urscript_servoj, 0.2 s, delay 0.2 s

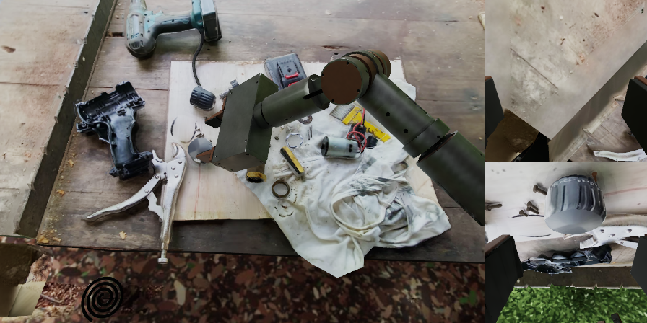R joints -54 85 59 -65 51 63 135, 503 23 78, 14 63 -76, -98 21 0, 67. L joints -115 -108 74 -120 24 121 -26, 459 443 165, 28 0 -96, 62 -77 18, 72. Camera 226 -21 599, 40 -3 -91, -4 -100 2
servoj([-0.9401, 1.4813, 1.0243, -1.1383, 0.8841, 1.1082, 2.3476]) # right
rq_move(17) # right
servoj([-1.9989, -1.8783, 1.3001, -2.0903, 0.4229, 2.1074, -0.4479]) # left
rq_move(0) # left

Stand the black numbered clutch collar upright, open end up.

servoj([-0.9405, 1.5126, 1.0346, -1.0378, 0.9030, 1.0545, 2.2703]) # right
rq_move(18) # right
